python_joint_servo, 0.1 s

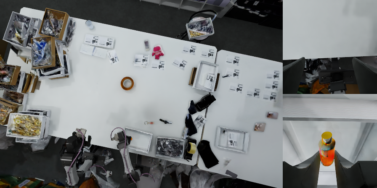R joints 34 108 79 -61 0 -56, 283 -72 54, -1 0 -100, 100 0 -1, 25. L joints 11 86 111 -87 6 10, 280 272 307, 48 -2 -88, -2 -100 1, 87. Camera 658 -103 1503, 5 2 -100, 23 -97 0
right.servo_j([0.594, 1.891, 1.370, -1.062, -0.008, -0.977])
right.gripper.move(0.025)
left.servo_j([0.191, 1.501, 1.941, -1.518, 0.112, 0.181])
left.gripper.move(0.087)

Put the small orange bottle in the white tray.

right.servo_j([0.616, 1.853, 1.275, -0.992, -0.010, -0.935])
right.gripper.move(0.000)
